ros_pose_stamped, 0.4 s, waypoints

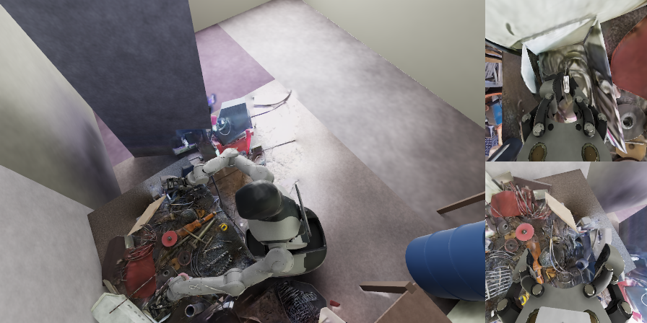R 562 -250 318, 80 10 -59, 12 -99 0, 121. L 705 368 51, 58 32 -75, 48 -88 -1, 10. Camera 208 313 1713, -7 -45 -89, -99 14 0
right_pose: {position: {x: 0.5615, y: -0.2496, z: 0.3181}, orientation: {x: -0.889, y: -0.056, z: -0.454, w: 0.026}}
right_gripper: {position: 0.1206}
left_pose: {position: {x: 0.7050, y: 0.3684, z: 0.0513}, orientation: {x: -0.906, y: -0.229, z: -0.344, w: 0.091}}
left_gripper: {position: 0.0101}

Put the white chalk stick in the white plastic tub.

left_pose: {position: {x: 0.7112, y: 0.3695, z: 0.0433}, orientation: {x: -0.906, y: -0.232, z: -0.342, w: 0.089}}
left_gripper: {position: 0.0251}
